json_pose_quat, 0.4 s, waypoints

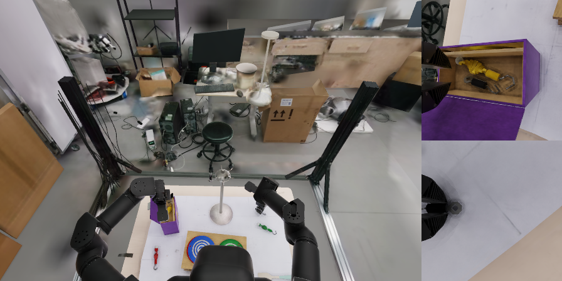R 562 -261 17, 1 -1 -100, 77 -64 1, 13. L 522 289 183, 32 7 -94, -21 98 0, 18. Camera -75 20 1256, 71 2 -71, 2 -100 -1
{"right": {"position": [0.562, -0.261, 0.017], "rotation": [0.004, 0.906, 0.424, 0.001], "gripper": 0.013}, "left": {"position": [0.522, 0.289, 0.183], "rotation": [0.165, -0.104, 0.981, 0.020], "gripper": 0.018}}

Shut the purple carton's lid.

{"right": {"position": [0.561, -0.260, 0.016], "rotation": [0.000, 0.905, 0.426, 0.001], "gripper": 0.000}, "left": {"position": [0.525, 0.285, 0.190], "rotation": [0.171, -0.101, 0.980, 0.016], "gripper": 0.019}}
